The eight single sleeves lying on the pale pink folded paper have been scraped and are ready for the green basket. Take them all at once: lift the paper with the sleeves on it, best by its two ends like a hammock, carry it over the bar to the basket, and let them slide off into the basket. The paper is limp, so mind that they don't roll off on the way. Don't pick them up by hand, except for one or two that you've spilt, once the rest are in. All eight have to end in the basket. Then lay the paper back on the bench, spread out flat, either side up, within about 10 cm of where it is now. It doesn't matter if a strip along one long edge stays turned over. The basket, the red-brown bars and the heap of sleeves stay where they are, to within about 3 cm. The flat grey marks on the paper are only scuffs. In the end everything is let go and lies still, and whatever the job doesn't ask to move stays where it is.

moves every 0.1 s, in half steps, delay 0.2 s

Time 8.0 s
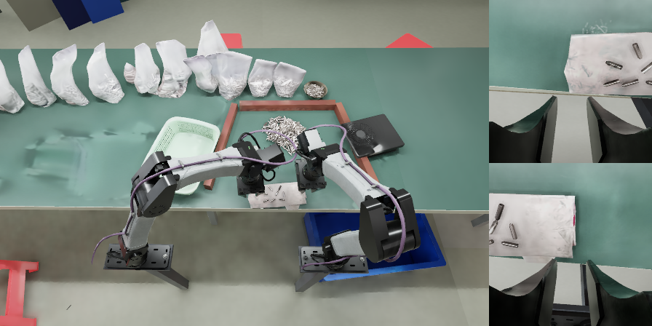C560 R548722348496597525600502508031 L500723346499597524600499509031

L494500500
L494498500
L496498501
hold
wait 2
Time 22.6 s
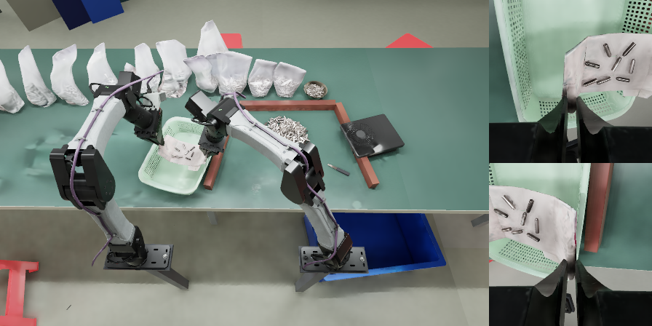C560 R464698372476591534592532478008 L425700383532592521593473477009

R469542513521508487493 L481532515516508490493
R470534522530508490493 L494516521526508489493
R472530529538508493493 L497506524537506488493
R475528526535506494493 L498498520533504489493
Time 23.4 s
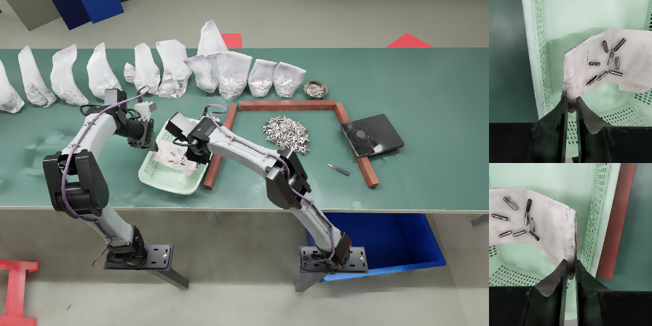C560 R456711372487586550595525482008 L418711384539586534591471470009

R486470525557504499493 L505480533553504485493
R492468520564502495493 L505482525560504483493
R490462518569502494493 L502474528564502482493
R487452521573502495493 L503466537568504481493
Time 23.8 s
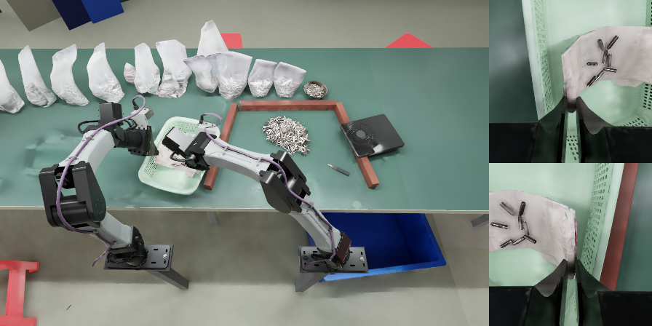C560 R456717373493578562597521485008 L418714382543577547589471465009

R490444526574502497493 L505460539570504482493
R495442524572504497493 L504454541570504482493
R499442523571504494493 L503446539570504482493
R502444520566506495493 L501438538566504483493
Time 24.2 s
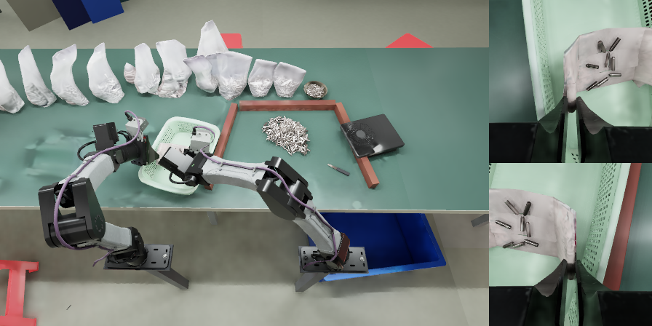C560 R454717373494559581598517494008 L418716382548560565588475459009

R505442516562508496493 L500434535563504484493
R508444515555508498493 L500434534558504486493
R509446511549508498493 L500440527552504489493
R510448507540508500493 L501446523543506490493
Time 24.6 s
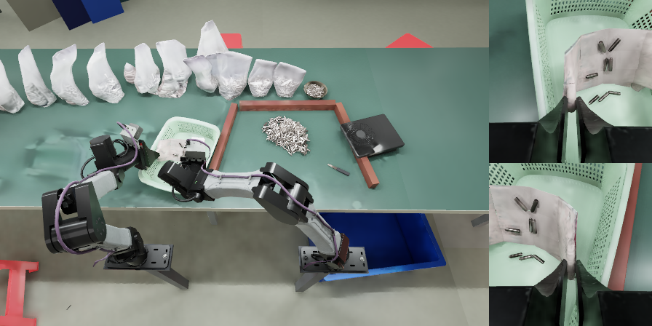C560 R453715374494537593599512501008 L418715384551538577586479454009

R508452502535508502493 L500456521536504492493
R505458497526508504493 L499462516527504494493
R506468494519508506493 L500470513518504495493
R509478492513508506493 L499476510513504498493
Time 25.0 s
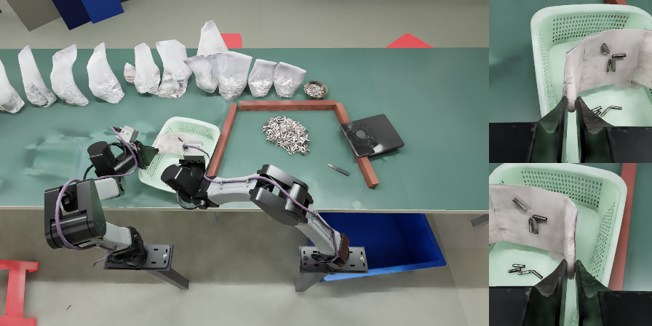C560 R454712376495522597600509503008 L418711386552523582585484450009

R511486493509508505493 L500484506507502496493
R511490491508506502493 L498490506505502497493
R511490491508506502493 L499494504
R509492490506504502493 L499496502
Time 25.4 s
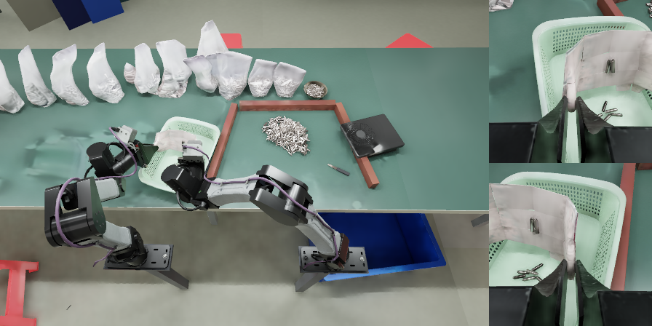C560 R454709377496518598599510502008 L418708387553518583585486448009

R504490493505504504493 L499496502
R502488499 L499496502
R502488501
R502492501
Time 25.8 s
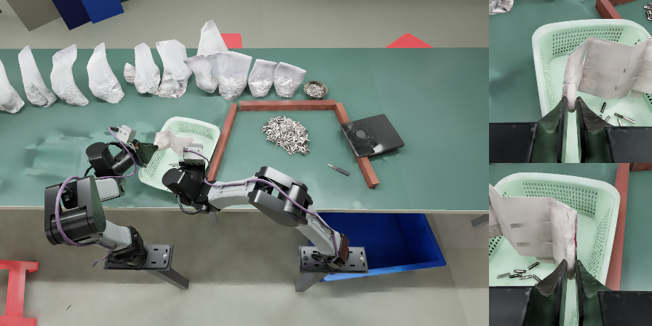C560 R454710375498515599600510501008 L418707387554517583584486448009

R502494501
R500494500
R499494502
R499494502
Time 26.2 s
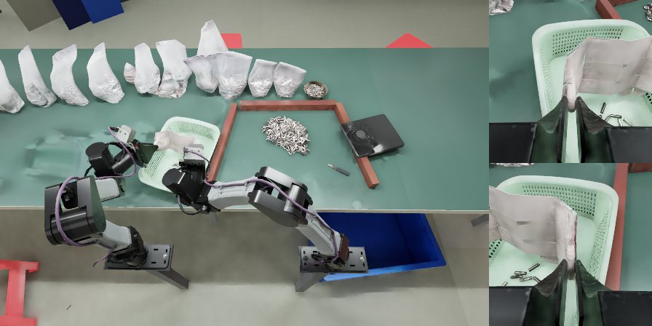C560 R455709375499515599599510500008 L418707387554517583584486448009

R499496502
hold
hold
hold
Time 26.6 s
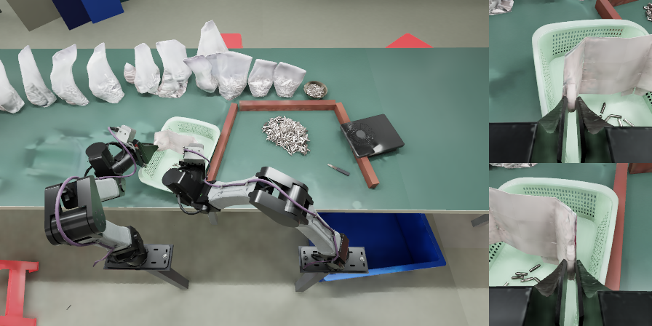C560 R455709375498514599599511500008 L418707387554516583584486448009

hold
hold
R500498500496498501493 L499498502498500501493
R501498498493498502493 L502496501493500502493
R503494497484498504493 L504492499486500504493
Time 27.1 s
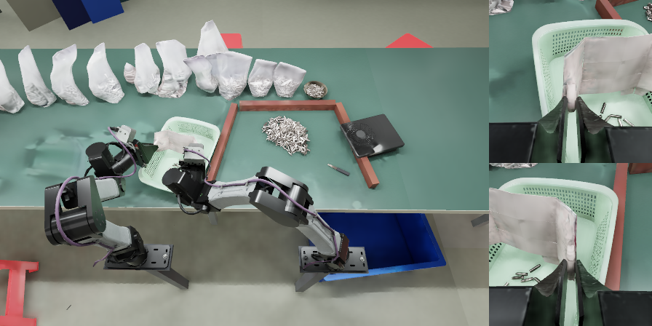C560 R455708375498514599599511500008 L418707387554517582584486448009

R503492497477498506493 L507488496481500507493
R506488495466498508493 L510486495469498512493
R509484499457498512493 L517490491459500512493
R518488497448498511493 L522498484449500516493
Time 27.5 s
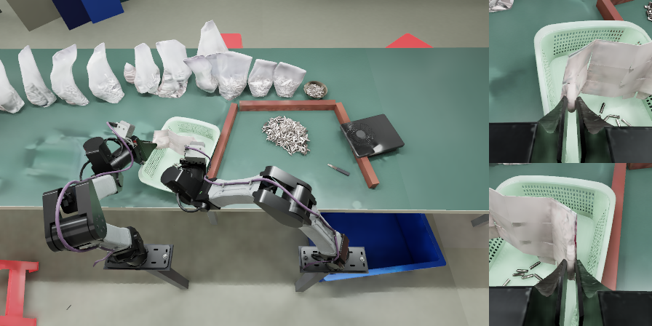C560 R455707374498519598599513499008 L417704388554522582584484449009

R525496493443498510493 L522508477443498516493
R527506485439496509493 L520516468438498517493
R529510480437496508493 L519516466436498518493
R533508474437496508493 L522518463434498517493
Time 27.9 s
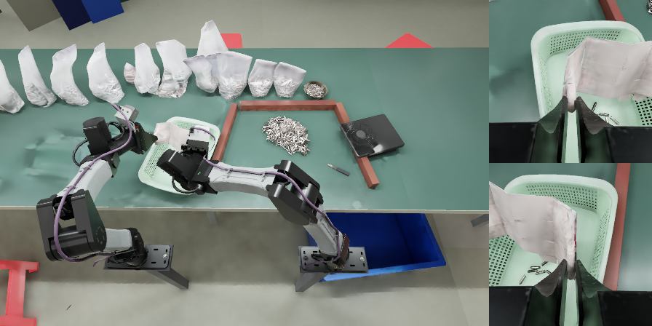C560 R456700376495537593598522496008 L420698390552539576585480452009

R536504471437496508493 L526526462432498517493
R550502467437494508493 L540532452432494517493
R564502463436490510493 L548530446434492517493
R579504459441488509493 L562528440437488516493
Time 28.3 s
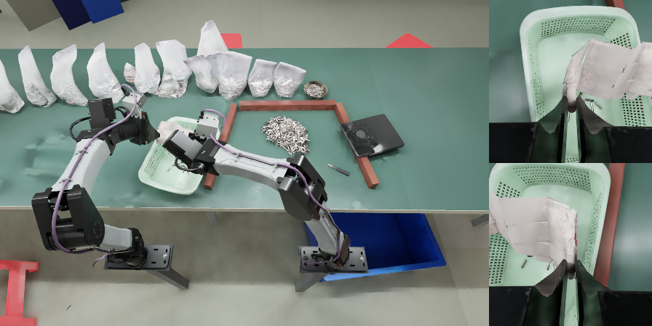C560 R460699376492559580596526491008 L424694389548560564587475457009

R586506457443484510493 L567526439439482515493
R572518457453484504493 L552530445450482512493
R570526456453480502493 L552530445452478513493
R572528457454480501493 L554528445452478513493
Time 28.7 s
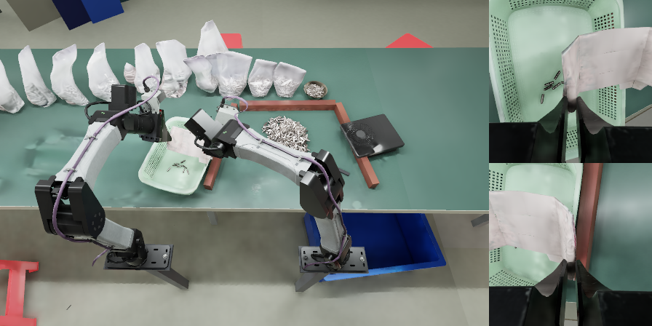C560 R472695374484575564594531487008 L435694384543576548589472464009

R573526460456480499493 L559524451455480511493
R579520461460480500493 L563524450459480511493
R580518457462478501493 L562526448461476511493
R574520458464478502493 L558526449464478510493
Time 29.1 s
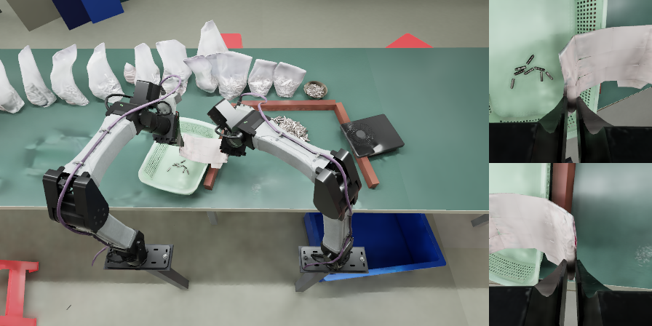C560 R484696372479585549594531487008 L446695379538585537592469475009

R575522460469478499493 L563528450470478510493
R575524458471478499493 L563530450472478510493
R574526458475478499493 L563530450476480511493
R577524461480478498493 L567530453482478511493
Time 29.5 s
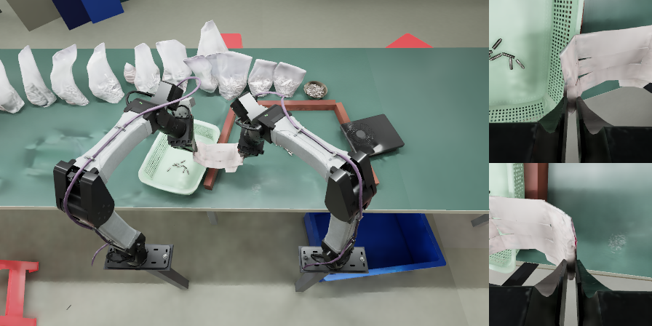C560 R496697369476589538595530490008 L457697373535589529594468486009

R576524463484478497493 L567534453486478512493
R574524464486478498493 L566534455488478511493
R575528466489480496493 L567540458490478512493
R574530468490480497493 L570542463492478512493
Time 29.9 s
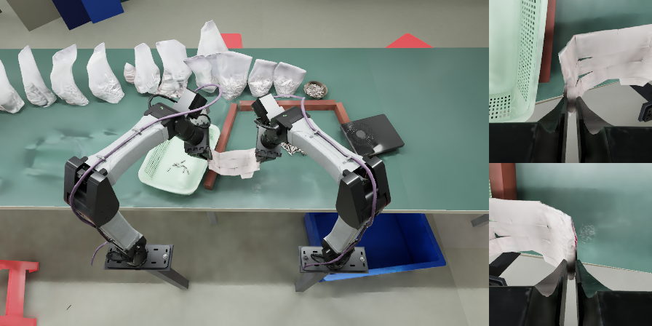C560 R509700365475592531596528495008 L469699367531592525595469494009

R569530473490482497493 L566540470496480511493
R566534476493484496493 L569544473498482512493
R563538478495486496493 L570548475500482513493
R555536479495488496493 L560544481500486513493
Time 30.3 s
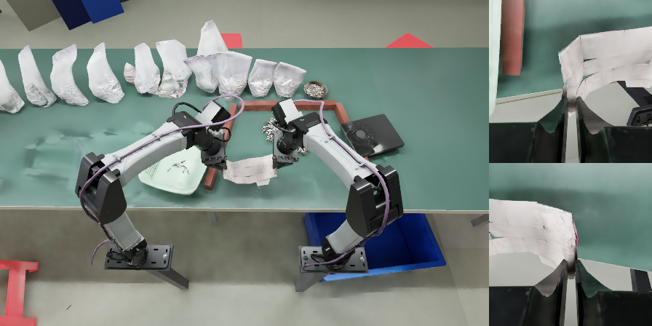C560 R522704361476593527597525501008 L480703360526594524596473502009

R551542482497490495493 L560552483500488515493
R548546485500490494493 L559556485502490515493
R540544485497492495493 L550552488502492515493
R543550488499494491493 L545562484502494520493
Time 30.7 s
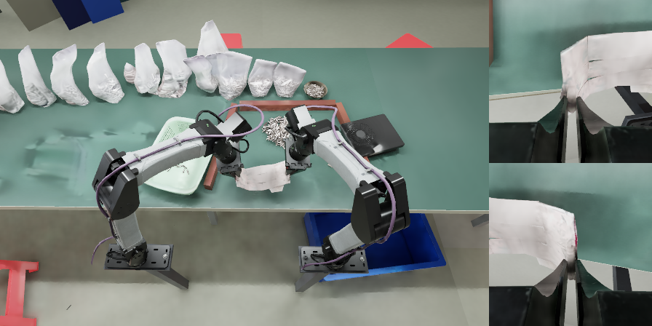C560 R532709358480595525598520505008 L491709357521595523597477506009

R547556491500496487493 L541566488502494521493
R549564490501498484493 L535572490503494524493
R546564493501498482493 L521578486502496528493
R534558500501498482493 L499574489501496530493
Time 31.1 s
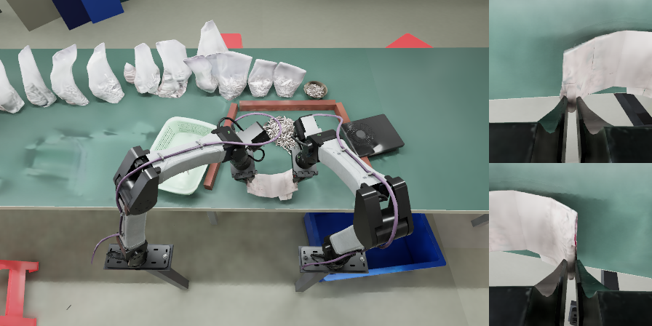C560 R539717355483596524599516507008 L500717355515596523598483507009

R526554504501498482493 L487568494502496528493
R519548508500500485493 L478558495503496526493
R516550503498500487493 L475552492501498523493
R513548500495500490493 L478546491502500521493
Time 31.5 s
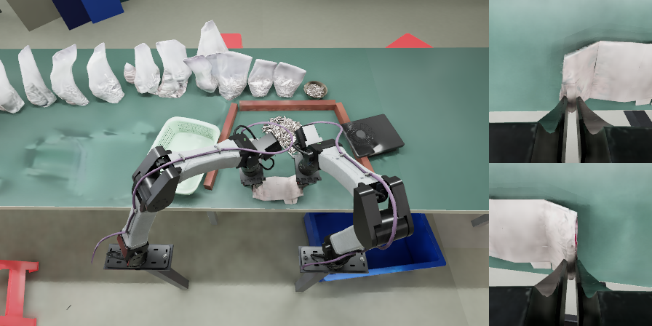C560 R544725354491596526599508507008 L503726354508597523599490508009

R512544495493498489493 L478542489500500519493
R506534494492498493519 L480538490501500517519
R505528491492498493519 L481532488502500515519
R504524489489498495516 L483530488502500515516
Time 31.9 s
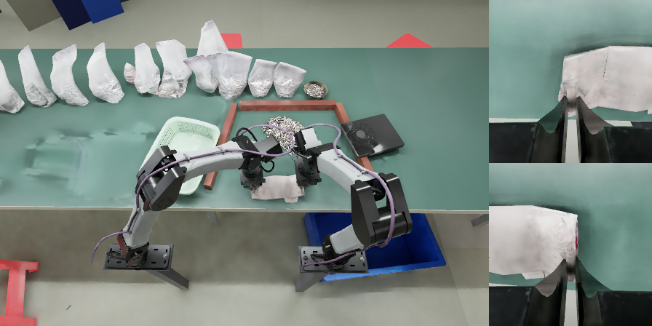C560 R546728356494596529600504507009 L502729354504597523599494509010

R504524489489498495500 L483530488502500515500
R502524486489498496500 L483530487500500515500
R502524486489498496500 L483530487500500515500
R502520488490498497500 L483528487500502513500
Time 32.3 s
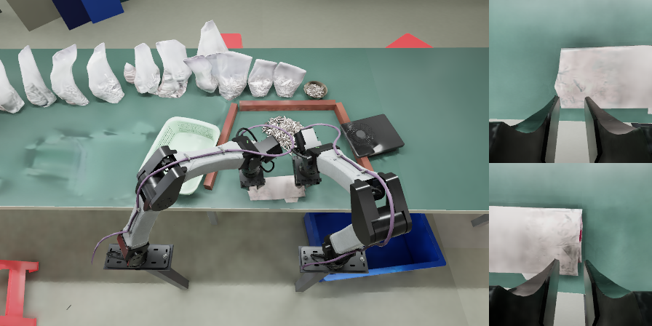C560 R546729356495596529600503507026 L502729355503597524599494509026

R500510492494498498500 L485518489499500510500
R499502496 L483508493498500508500
R503482497 L486488498
R505466497 L484470497
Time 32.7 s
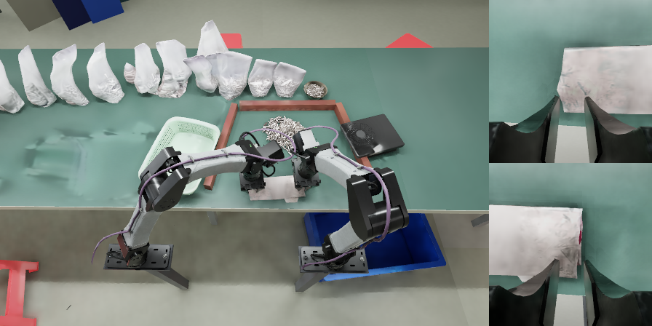C560 R546731355496597525600502507026 L501732353500597525600498509026

R511436497 L480440496
R514406502 L479410500
R520386504 L480386504
R528384498 L475372505
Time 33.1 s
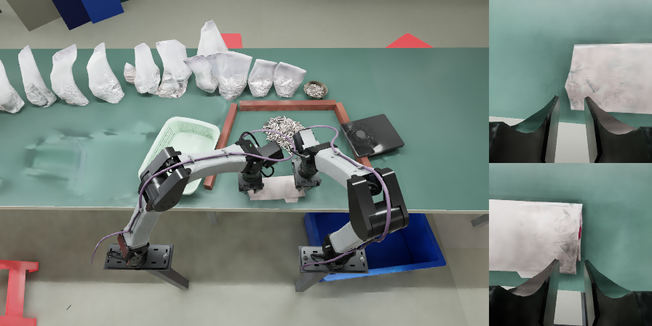C560 R546729354497597524600501509026 L499731352496597523600502509026

R529406486 L472378502504500495500
R525426478494502500500 L472388504504500495500
R517450478493502502500 L475416507
R512464483 L479438508
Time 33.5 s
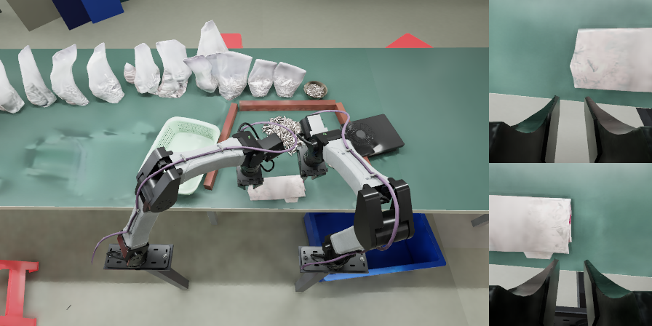C560 R549715357497596528600501509026 L498720352496597523600502509026

R506470487 L483450507
R502470492 L487450509502502494500
R501470496 L489452509504502493500
R501470498 L491450510505502491500
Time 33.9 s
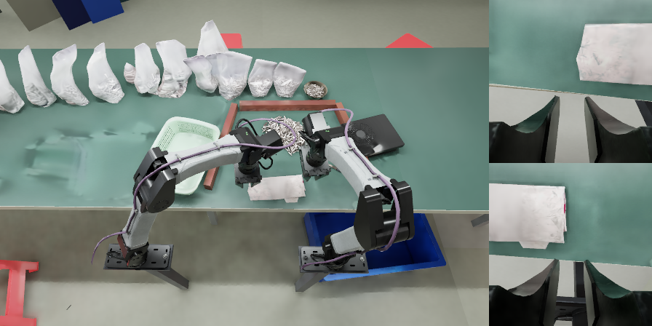C560 R550714355498597524600500509026 L497717351494597522599504509026

R501474498 L495454509505500491500
R499484498 L498466506502502492500
R497494495 L501486502
R497500497 L501504498
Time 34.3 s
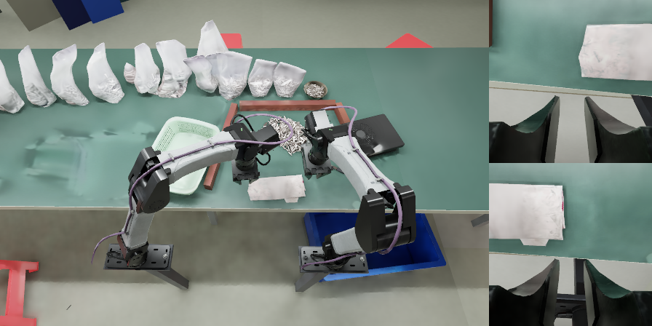C560 R551710355498596526600500507026 L496712353497597524600501509026

L501508496
L501508496
L501508496
L501508496
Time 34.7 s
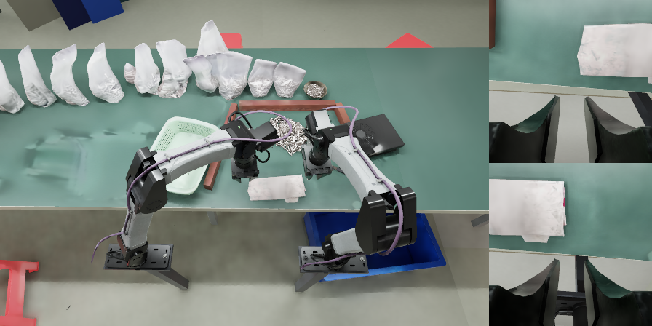C560 R551710354497597525600501507026 L495710353498597525600500508026

L501508496
L501508496
L501508498
L501508498
L500508500
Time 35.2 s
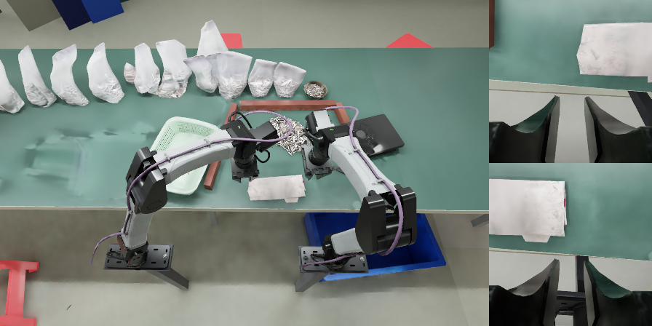C560 R551710354496597525600502508026 L496710353498597524600500508026

L500508500
L500508500
L500508500
L500508500
L500508500
L500508500
L500506500
L502504501
L502504501
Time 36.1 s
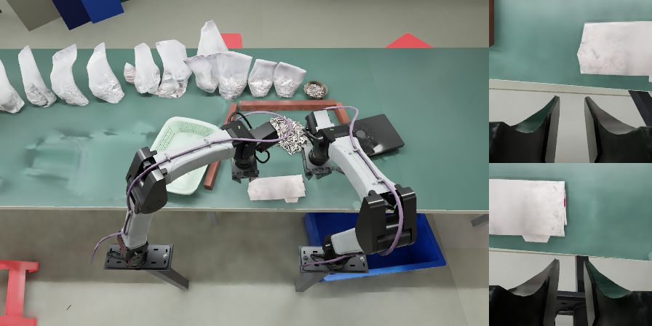C560 R551710354496597525600502507026 L495710353498597524600500508026

L502504501
L502504501
hold
hold
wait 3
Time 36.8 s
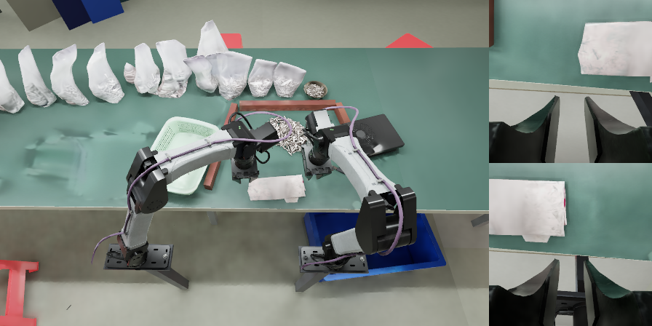C560 R551710354496597525600502507026 L495711353498597523600500508026

hold
hold
hold
hold
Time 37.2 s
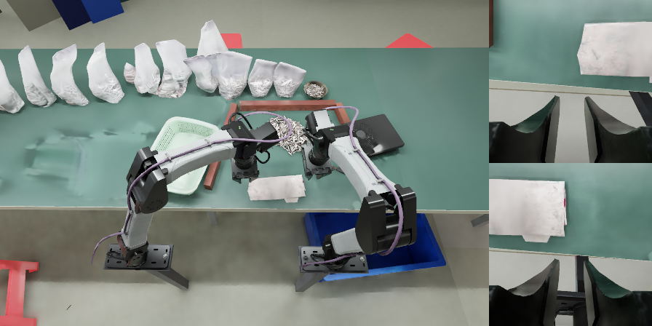C560 R551710354496597525600502507026 L495711353498597524600500508026

done
